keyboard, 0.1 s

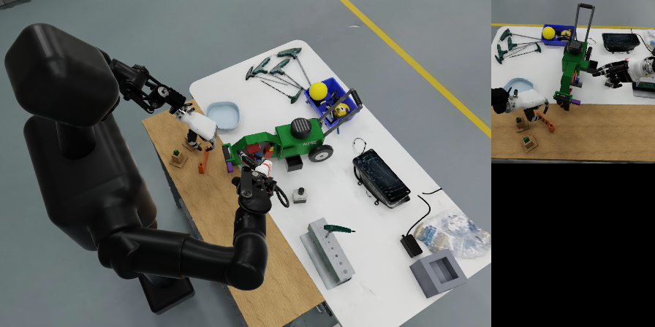R 5 1009 619, -41 14 90, 69 70 20, 65, tips -41 113 188, -39 193 200, -47 126 145, -65 132 133, -87 137 128. L -152 1189 746, -4 87 -50, 100 0 -9, 16, tips 36 112 196, 39 164 208, 41 119 149, 61 124 139, 84 127 136. Camera 1270, 0 86 50, 100 0 0

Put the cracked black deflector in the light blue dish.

R> z5 L> s1 z6
